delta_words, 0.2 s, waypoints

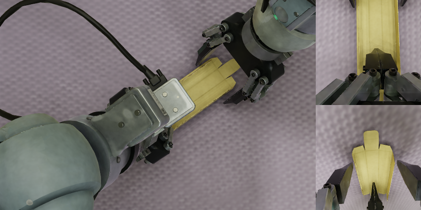R 74 690 97, -34 91 -25, 58 -1 -82, 62. L 17 695 60, 39 88 27, 57 0 -82, 1. Camera 706, 0 100 9, 100 0 0

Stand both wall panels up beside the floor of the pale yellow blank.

R left 2 down 4 away 3 tipaway 0 close 1 L left 2 down 2 tipaway 0 open 1
